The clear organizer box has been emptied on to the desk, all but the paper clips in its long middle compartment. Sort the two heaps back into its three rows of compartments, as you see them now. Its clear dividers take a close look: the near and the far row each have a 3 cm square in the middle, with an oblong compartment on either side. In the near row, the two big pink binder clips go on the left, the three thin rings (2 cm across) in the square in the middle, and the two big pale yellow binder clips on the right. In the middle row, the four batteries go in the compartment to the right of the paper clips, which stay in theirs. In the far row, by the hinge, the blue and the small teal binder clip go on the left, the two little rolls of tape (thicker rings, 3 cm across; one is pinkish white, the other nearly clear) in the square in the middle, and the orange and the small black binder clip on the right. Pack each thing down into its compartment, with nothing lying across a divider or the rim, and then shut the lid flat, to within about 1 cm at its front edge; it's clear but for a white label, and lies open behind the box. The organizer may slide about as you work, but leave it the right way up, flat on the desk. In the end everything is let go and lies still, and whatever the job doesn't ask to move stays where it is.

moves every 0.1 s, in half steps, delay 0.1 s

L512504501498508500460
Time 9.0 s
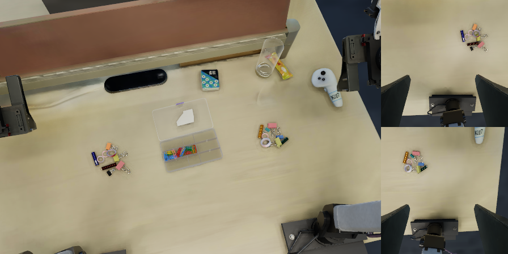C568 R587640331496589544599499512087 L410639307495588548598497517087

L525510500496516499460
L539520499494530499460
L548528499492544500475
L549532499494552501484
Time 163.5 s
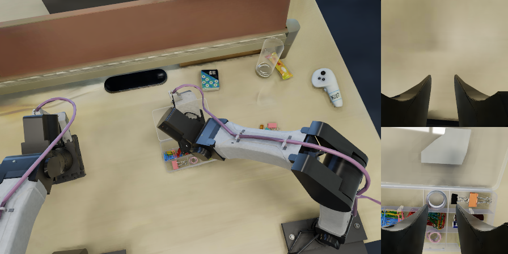C568 R499709327486583555594494532037 L424693298491592538597499526031

R556432507483448502500
R566452497482442498484
R574466491481440493484
R575472489481438492491
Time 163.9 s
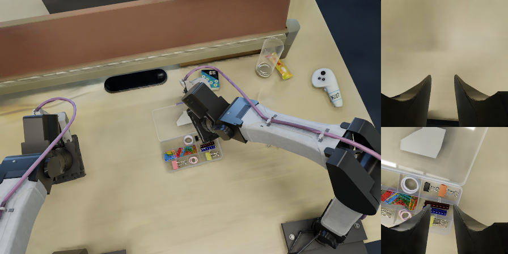C568 R511702329479588542586496551026 L424693298491592538597499526031

R572472490483438494500
R572472492485438494500
R571474494487440495500
R571478494489438493500
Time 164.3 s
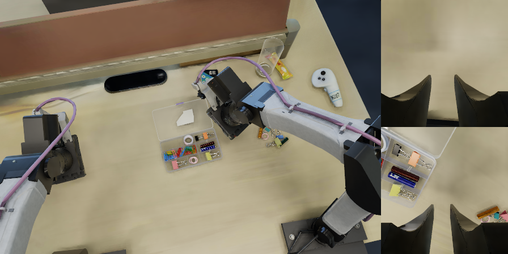C568 R526702328479595524570497572022 L424693298491592538597499526031

R570478498491438494500
R572480500494438492500
R571480502496440493500
R571484504497440493500
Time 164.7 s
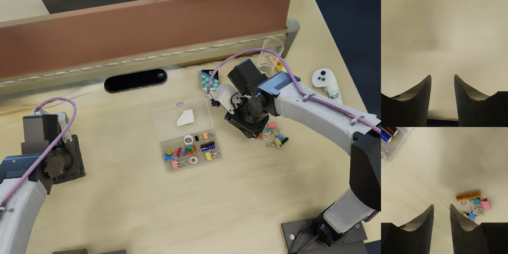C568 R540702327484598509548500587022 L424693298491592538597499526031

R569488504500442492500
R547488503501456496500
R543494500501460496500
R541496501503466495500
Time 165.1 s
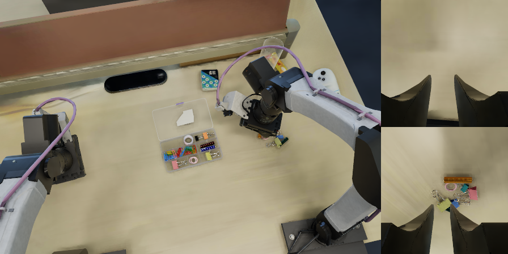C568 R551704327489599502526501597022 L424693298491592538597499526031

R543498500501468494500
R539496501503472495500
R524490504505480497500
R514494501504486499500
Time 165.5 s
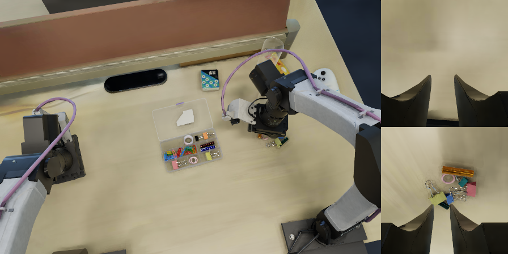C568 R557706327493600499512501599022 L424693298491592538597499526031

R508496502504488501500
R508500502502490500500
R505500503504492501500
R505504503504492501500
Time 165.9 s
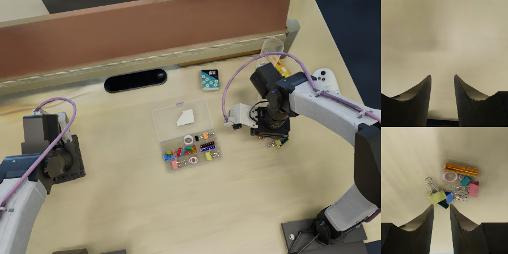C568 R559707326495600499506502600022 L424693298491592538597499526031

R506508501502492499500
R504504501502494499500
hold
hold
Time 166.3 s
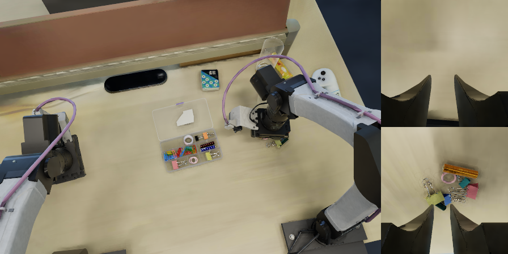C568 R559709327496600500503500600022 L424693298491592538597499526031

hold
hold
R493494496493494503500
R487488495487490501500
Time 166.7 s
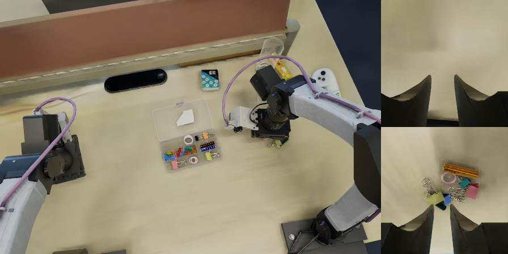C568 R560709327496600500502500600022 L424693298491592538597499526031

R481484495479484501500
R470482503474480504500
R464482504470478505500
R460486503470476507500
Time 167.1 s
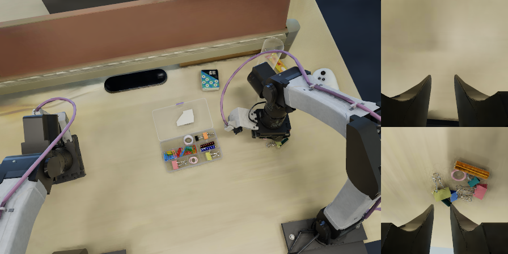C568 R560707325501599486496514599022 L424693298491592538597499526031

R458490503470474507500
R457494500470474505500
R465496502480480506500
R472504504488488507500
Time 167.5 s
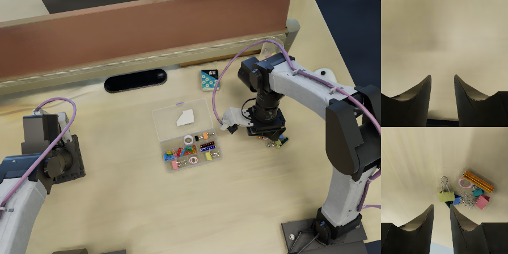C568 R556706324505595468485532594022 L424693298491592538597499526031

R481506504492492506500
R483510502490494506500
R485514501491494504500
R485512501491494504500
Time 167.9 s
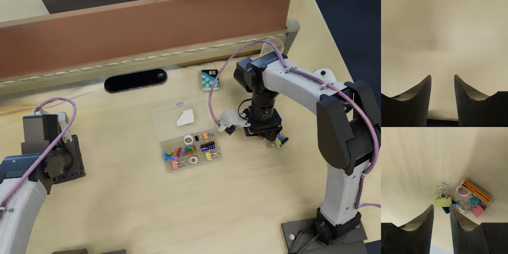C568 R555708324506593464481536591022 L424693298491592538597499526031

R485506503495496505500
R485500503497498505500
R485496503
R485496503
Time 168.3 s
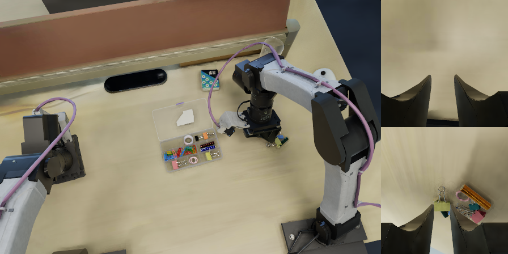C568 R555710324506592462479538590022 L424693298491592538597499526031

R485496503
R485496503
R487496501
R492498498
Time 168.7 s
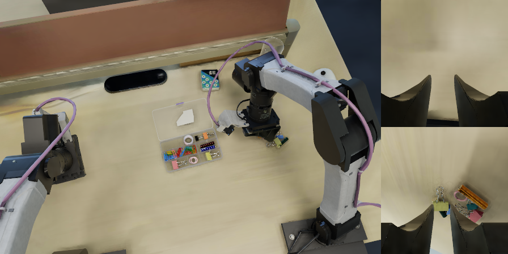C568 R554709324505592462478538590022 L424693298491592538597499526031

R496500499
hold
hold
hold
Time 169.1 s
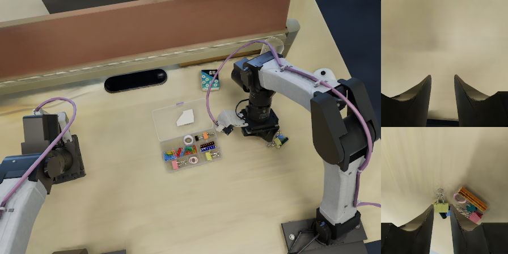C568 R553709324504592461478539590022 L424693298491592538597499526030

hold
R499500494506496499500
R498500489510494500500
R501500488510494500500
R506490493508498500500
R508486502508500500500
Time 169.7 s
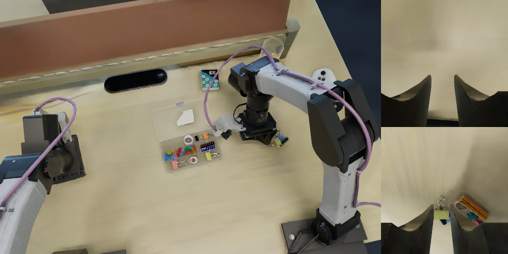C568 R552711323505592462476538589022 L424693298491592538597499526030

R508486502508500500500
R508488502508500500500
R508488502508500500500
R508496500506500499500
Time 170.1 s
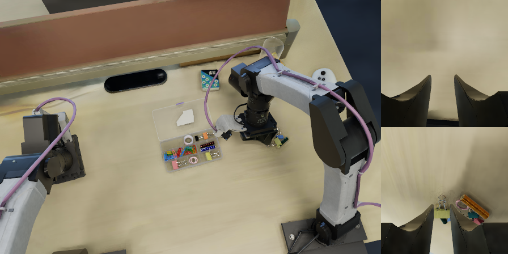C568 R552710322505593463475537590022 L424693298491592538597499526030

R508508494
R509524490
R507530487
R507528487
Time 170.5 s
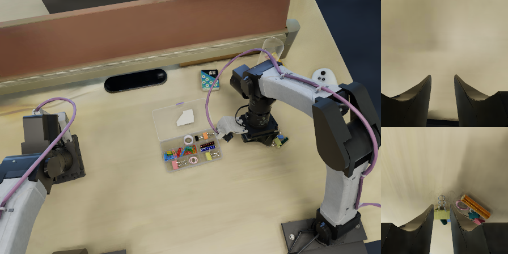C568 R553712322504594466475534590022 L424693298491592538597499526030

R505526487
R502516490
R501510494
R501506496
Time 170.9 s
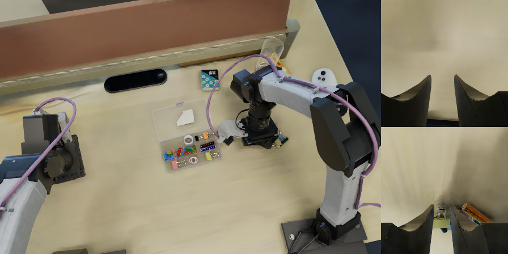C568 R554715321504594466475534591022 L424693298491592538597499526030

R501506496
R501506496
R500506498
R501506496
R500506498
R501506496498500500484
R503506497498500500484
R503506497498500500494
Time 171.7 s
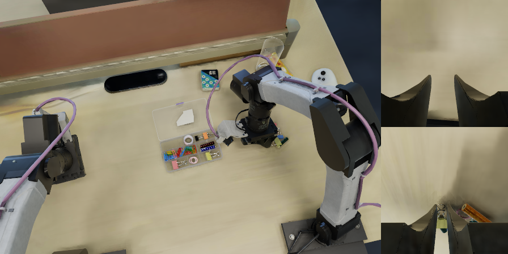C568 R554715321504594466475534591011 L424693298491592538597499526030

R500504498
R500504498
R500504498
R500502498
R500498498
R500492498
R500486498
R500474498
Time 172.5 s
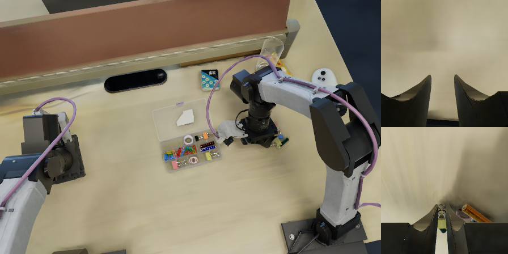C568 R554715321505594466475534590010 L424693298491592538597499526030

R500462502
R496444509
R490426516507502504491
R487426522511502507491
